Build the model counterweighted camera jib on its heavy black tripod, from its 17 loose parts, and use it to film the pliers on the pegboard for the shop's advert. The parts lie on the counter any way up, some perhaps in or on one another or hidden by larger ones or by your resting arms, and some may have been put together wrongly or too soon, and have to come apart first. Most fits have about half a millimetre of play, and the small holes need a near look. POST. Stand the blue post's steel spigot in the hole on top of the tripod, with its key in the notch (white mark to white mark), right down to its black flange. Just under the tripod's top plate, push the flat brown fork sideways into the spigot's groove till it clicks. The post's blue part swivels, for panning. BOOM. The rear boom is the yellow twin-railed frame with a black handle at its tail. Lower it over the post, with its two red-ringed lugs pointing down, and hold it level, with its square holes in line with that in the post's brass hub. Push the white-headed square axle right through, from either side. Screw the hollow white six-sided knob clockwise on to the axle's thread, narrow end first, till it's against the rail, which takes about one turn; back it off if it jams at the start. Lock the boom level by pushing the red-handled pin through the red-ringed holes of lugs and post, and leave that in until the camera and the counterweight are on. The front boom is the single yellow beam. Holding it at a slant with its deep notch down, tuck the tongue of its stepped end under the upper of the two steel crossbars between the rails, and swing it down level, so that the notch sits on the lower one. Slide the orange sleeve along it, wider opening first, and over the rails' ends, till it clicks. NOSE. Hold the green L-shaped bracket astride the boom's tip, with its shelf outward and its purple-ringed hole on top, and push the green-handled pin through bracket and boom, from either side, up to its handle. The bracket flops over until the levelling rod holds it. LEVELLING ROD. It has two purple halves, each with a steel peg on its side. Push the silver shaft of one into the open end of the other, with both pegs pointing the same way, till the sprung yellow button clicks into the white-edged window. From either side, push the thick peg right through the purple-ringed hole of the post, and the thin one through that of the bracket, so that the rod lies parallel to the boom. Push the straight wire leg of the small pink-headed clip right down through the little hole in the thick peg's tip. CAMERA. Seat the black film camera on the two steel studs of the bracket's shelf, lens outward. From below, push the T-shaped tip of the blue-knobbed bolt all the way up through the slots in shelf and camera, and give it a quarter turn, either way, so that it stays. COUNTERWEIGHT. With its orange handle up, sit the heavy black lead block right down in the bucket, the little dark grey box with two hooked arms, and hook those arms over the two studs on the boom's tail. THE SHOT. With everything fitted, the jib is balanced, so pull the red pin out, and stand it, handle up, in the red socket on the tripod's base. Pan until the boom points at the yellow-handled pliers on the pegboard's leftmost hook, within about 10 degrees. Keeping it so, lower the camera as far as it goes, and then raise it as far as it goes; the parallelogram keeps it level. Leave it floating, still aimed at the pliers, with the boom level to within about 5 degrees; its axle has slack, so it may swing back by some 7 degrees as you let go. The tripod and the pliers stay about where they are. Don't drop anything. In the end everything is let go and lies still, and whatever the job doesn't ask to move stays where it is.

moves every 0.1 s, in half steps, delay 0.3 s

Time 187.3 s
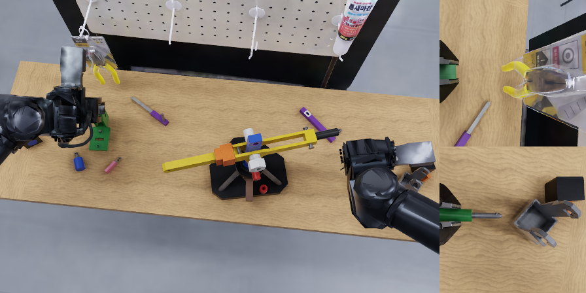C569 R585750326526597501505499400015e605665257 L425733368501587549600501495016e385665275

hold
hold
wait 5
R473492493503488506490 L511490487500514498490
R444484484507476509490 L521482472500528498490
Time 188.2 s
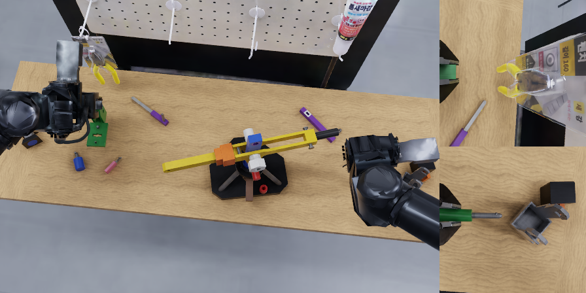C569 R585747326526597501505500400015e606663256 L425729369501587549600501496016e384664275

R448486485507478509490 L514482476502522502490
R448486483507478509490 L516484476502524502490
R440484480509474511490 L521484468500532500490
R448488481507478509490 L514484476500522502490
R450490481505478510490 L514484476502522502490
